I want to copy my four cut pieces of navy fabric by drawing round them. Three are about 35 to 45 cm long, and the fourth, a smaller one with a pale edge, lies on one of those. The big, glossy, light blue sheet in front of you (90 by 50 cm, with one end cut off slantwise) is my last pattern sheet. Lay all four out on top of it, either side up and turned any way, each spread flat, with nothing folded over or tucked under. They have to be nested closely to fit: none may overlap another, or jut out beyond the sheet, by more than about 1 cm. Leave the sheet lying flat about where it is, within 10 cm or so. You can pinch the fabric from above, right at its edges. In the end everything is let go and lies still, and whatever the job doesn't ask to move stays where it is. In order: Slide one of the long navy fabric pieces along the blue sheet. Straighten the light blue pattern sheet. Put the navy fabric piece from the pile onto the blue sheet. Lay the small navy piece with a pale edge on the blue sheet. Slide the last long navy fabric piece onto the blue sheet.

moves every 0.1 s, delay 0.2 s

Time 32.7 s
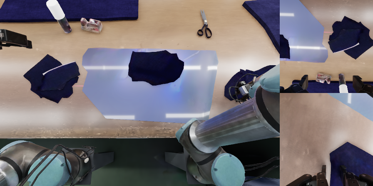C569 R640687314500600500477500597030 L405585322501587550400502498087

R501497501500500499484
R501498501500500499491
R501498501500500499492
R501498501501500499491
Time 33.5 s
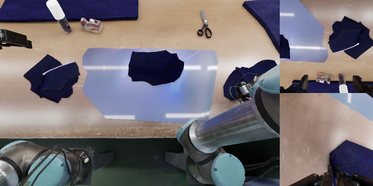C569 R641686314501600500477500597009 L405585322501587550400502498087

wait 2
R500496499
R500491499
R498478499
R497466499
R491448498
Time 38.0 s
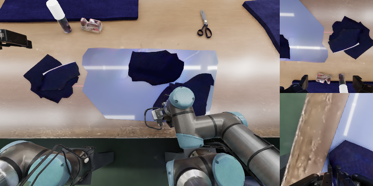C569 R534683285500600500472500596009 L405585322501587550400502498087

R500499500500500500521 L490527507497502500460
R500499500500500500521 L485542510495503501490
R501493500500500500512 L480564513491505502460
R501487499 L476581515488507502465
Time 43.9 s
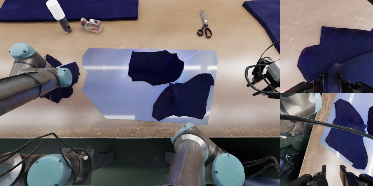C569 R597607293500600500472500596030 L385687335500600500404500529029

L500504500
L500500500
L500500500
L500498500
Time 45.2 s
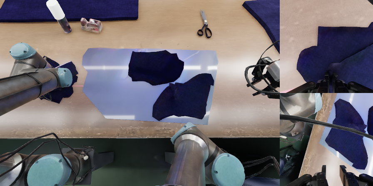C569 R597607293500600500472500596030 L385687335500600499404501529009

hold
hold
hold
hold
hold
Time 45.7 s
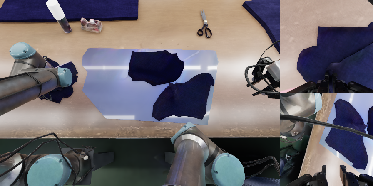C569 R597607293500600500472500596030 L385687335500600499404500529009

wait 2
L500496500
L500492500
L501480499
L502469498
L505454495
L508443492
L512443487
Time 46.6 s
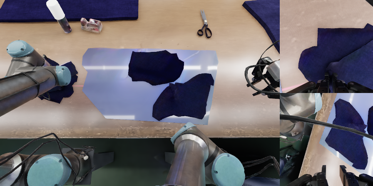C569 R597607293500600500472500596030 L386682335500600499404501529009

L516447483
L516461483
L515473484
L511484489
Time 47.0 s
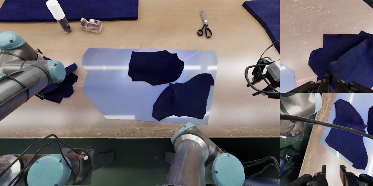C569 R597607293500600500472500596030 L388668332500600499404500529009

L507492492
L504497495
L502499497
L501500498
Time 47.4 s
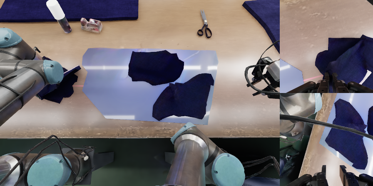C569 R597607293500600500472500596030 L391664330500600500404500529009

hold
hold
hold
hold
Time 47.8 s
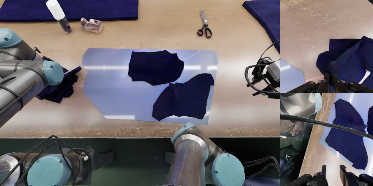C569 R597607293500600500472500596030 L391664329500600499404500529009

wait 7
L504500498
L508500495
L519499488
L530498480
L546496471500502500491
L558494463
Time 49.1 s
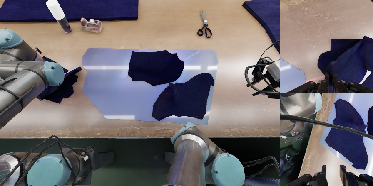C569 R597607293500600500472500596030 L394664328500600500404500529009

L570495457500504500491
L577497454500506500491
L582499453500507500491
L585500453500508500491
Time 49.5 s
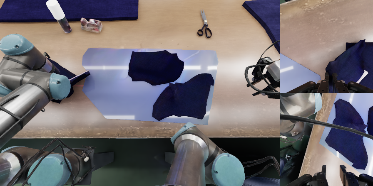C569 R597607293500600500472500596030 L408663319500600500405500532009

L587501454500509500491
L588501456500509500491
L589502459500510500491
L590502462500510501491
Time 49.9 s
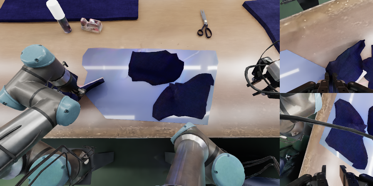C569 R597607293500600500472500596030 L429662308500600500408500538009

L591508466500509501491
L591515469500508501491
L588527474500506500491
L586538477500505500491
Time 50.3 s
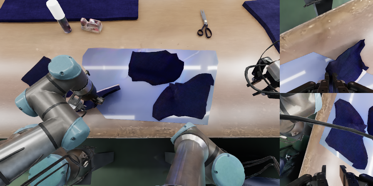C569 R597607293500600500472500596030 L451663300500600500411500545009

L583546482500503500491
L582551485
L577549489
L573546493
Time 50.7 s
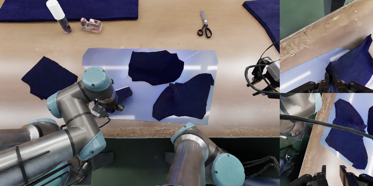C569 R597607293500600500472500596030 L472672295500600500413500549009

L566535496
L558527499
L545518500
L534511501
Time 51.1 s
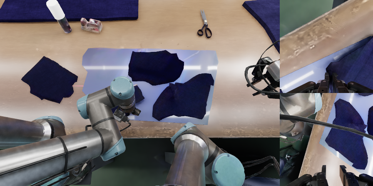C569 R597607293500600500472500596030 L489682293500600500413500549009

L522506500
L513503500
L507501500
L503501500
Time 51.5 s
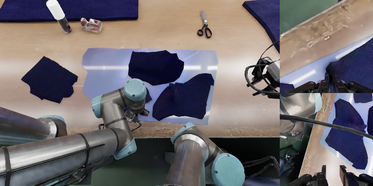C569 R597607293500600500472500596030 L497685294500600500413500549009

hold
hold
hold
hold
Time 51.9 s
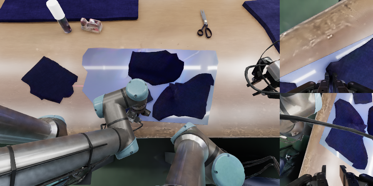C569 R597607293500600500472500596030 L498685294500600500413500549009

hold
L500499500500500500521
L500499500500500500521
L500499500500500500521
L500498500500500500521
L499492500500500500516
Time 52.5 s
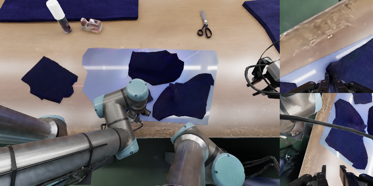C569 R597607293500600500472500596030 L498685293500600500413500549013

L498486501
L488473507500496500500
L479462513500492500500
L458454526500484500500
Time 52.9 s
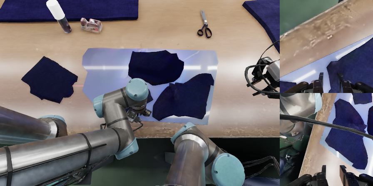C569 R597607293500600500472500596030 L498683294500600500413500549029

L440451536500477500500
L424454545500470500500
L413459551500466500500
L406466555500464500500
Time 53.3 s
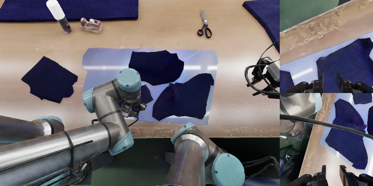C569 R597607293500600500472500596030 L487672300500600500407500536029

L401472557500462500500
L399478558500462500500
L397483559500462500500
L397487560500462500500
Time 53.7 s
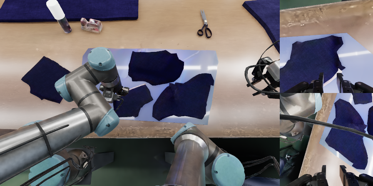C569 R597607293500600500472500596030 L465664314500600500400500506029

L396491560500462500500
L396494560500462500500
L395497560500463500500
L395501560500463500500
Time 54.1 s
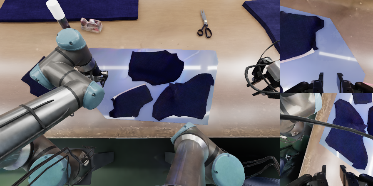C569 R597607293500600500472500596030 L440661329500600500403500474029

L395504560500464500500
L395508560500465500500
L396511560500466500500
L396515560500467500500
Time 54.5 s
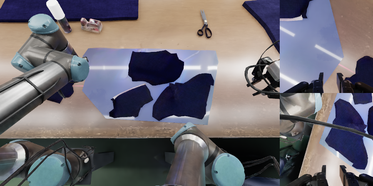C569 R597607293500600500472500596030 L416660344500600500416500446029

L397520560500469500500
L405525555500473500500
L412530551500477500500
L428534541500484500500
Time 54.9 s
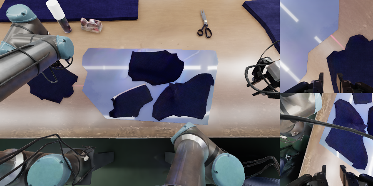C569 R597607293500600500472500596030 L392664359500600500433500426029

L442537533500490500500
L460534522500494500500
L474529514
L485521507
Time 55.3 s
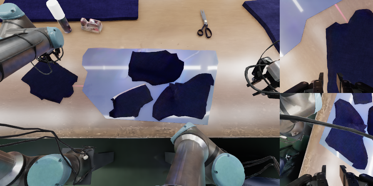C569 R597607293500600500472500596030 L375672369500600500443500418029

L492514504
L496508502
L498505501
L499503500
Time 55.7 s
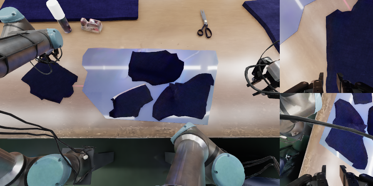C569 R597607293500600500472500596030 L372676370500600500444500417029

L499502500
hold
hold
hold
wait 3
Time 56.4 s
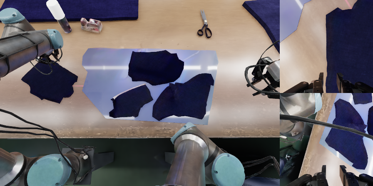C569 R597607293500600500472500596030 L371677371500600500444500417029

L501506500
L501513500
L501522500
L501530500
L500530500
L500527500
L500521500
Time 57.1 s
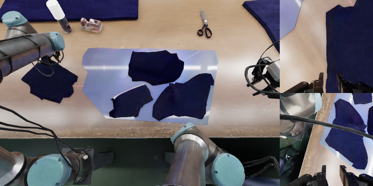C569 R597607293500600500472500596030 L371682371500600500444500417029

L501515500
L501509500500500500470
L501506500500500500470
L501503500500500500470
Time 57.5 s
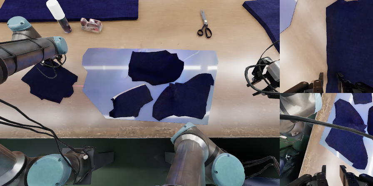C569 R597607293500600500472500596030 L371687371500600500444500417029

hold
L501501499500500500479
L501501499499500500491
L501501499499500500491
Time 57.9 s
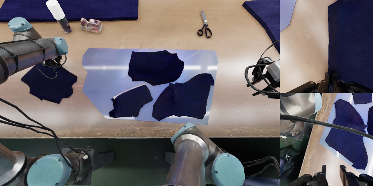C569 R597607293500600500472500596030 L371687371500600500444500417009

L501501499499500500491
hold
hold
hold
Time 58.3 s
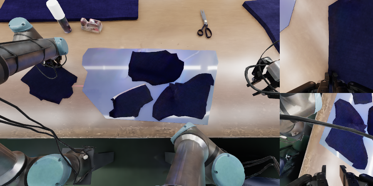C569 R597607293500600500472500596030 L372688371500600500444500417009

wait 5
L500495501
L500490501
L501477500501501500491
L503463500501502500491
L510445500501507500491
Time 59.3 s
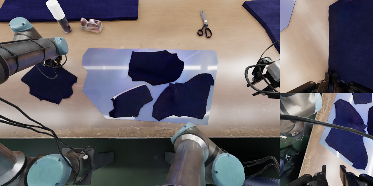C569 R597607293500600500472500596030 L372687370500600499444499417009

L516431499501511500491
L529425497501519500491
L539423495501525500491
L549435493501530500491
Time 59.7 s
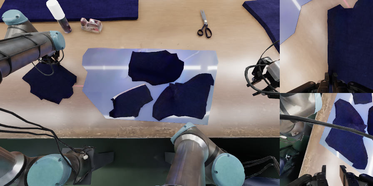C569 R597607293500600500472500596030 L374674370500600499439499421009

L555447493501533500491
L562464493501535500491
L566477493501536500491
L572487494500537500491
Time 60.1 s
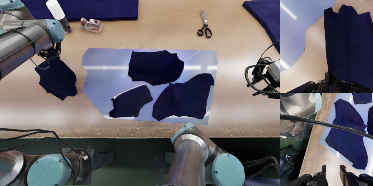C569 R597607293500600500472500596030 L386659368500600500421500438009

L577493495500537500491
L584496496500536500491
L589497497500536500491
L594499498501533500491
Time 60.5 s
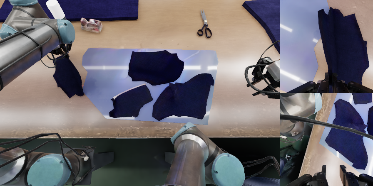C569 R597607293500600500472500596030 L404657367500600500406500465009

L596500499501530500491
L595512500501525500491
L593523501501521500491
L588538501500517500491
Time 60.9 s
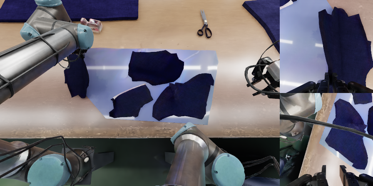C569 R597607293500600500472500596030 L426657366500600500400500491009

L584549501500513500491
L580556501500509500491
L578560501500506500491
L574557500500504500491
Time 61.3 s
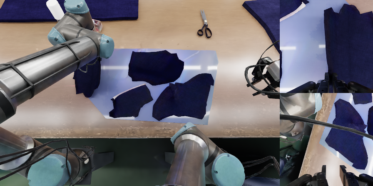C569 R597607293500600500472500596030 L448666367499600500400499505009

L570552500
L563541499
L556530499
L545518500
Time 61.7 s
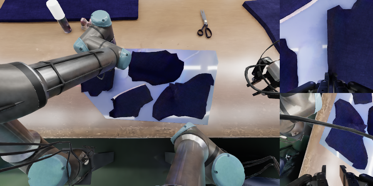C569 R597607293500600500472500596030 L465680366499600500400499508009

L534510500
L522505501
L514502501
L508500502
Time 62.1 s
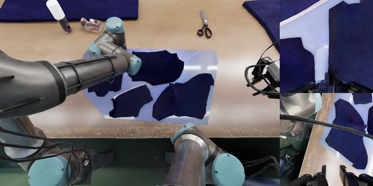C569 R597607293500600500472500596030 L475685366499600500400499509009

L504500502
L502499502
L502499501
L501499501
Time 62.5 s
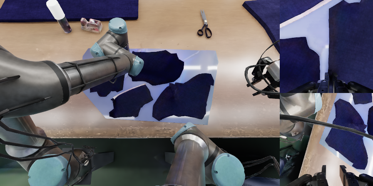C569 R597607293500600500472500596030 L477685366499600500400499509009

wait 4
L500499500500500500521
L500499500500500500521
L500499500500500500521
L500498500500500500521
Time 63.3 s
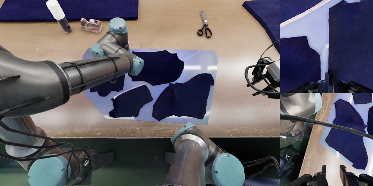C569 R597607293500600500472500596030 L477685366499600500400499509009

L499492500500500500516
L499487500
L493471498
L488457497
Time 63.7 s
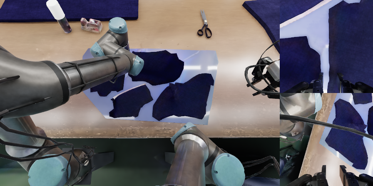C569 R597607293500600500472500596030 L477684366499600500400499509030

L472441492
L457429487
L440425482
L428425478
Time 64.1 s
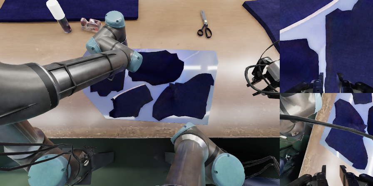C569 R597607293500600500472500596030 L473673365499600500400499509029

L417431474
L410436472
L405442470
L402446469
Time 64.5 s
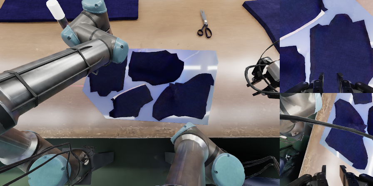C569 R597607293500600500472500596030 L455655360500600500400500509029

L399451468
L398454467
L396458467
L395461466
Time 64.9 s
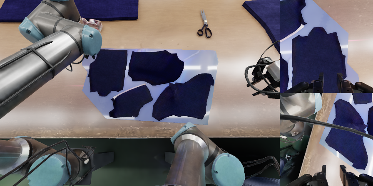C569 R597607293500600500472500596030 L432641354500600500400500509029

L394463466
L394465466
L394466467
L394468467
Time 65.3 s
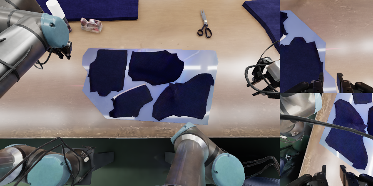C569 R597607293500600500472500596030 L406632346500600500400500509029

L401472469
L407475471
L421480475
L432484479
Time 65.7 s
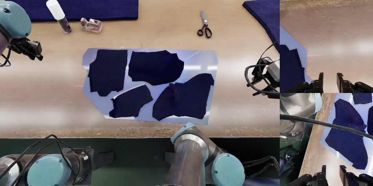C569 R597607293500600500472500596030 L381624339500600500400500509029

L449489484
L462492488
L476496492
L486498496
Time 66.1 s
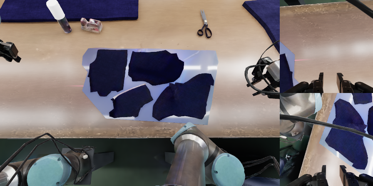C569 R597607293500600500472500596030 L366620334499600500400499509029

L492500498
L496501499
L498501500
hold
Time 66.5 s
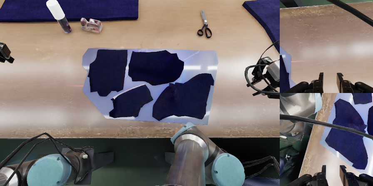C569 R597607293500600500472500596030 L362619333499600500400499509029

hold
hold
hold
hold
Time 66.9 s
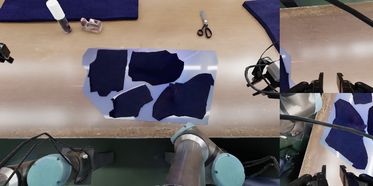C569 R597607293500600500472500596030 L362620333500600500400500509029

hold
hold
hold
hold
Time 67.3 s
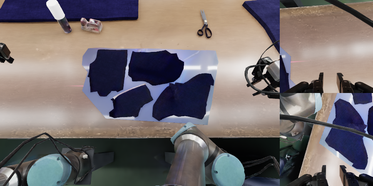C569 R597607293500600500472500596030 L362620333500600500400500509029

hold
hold
hold
hold
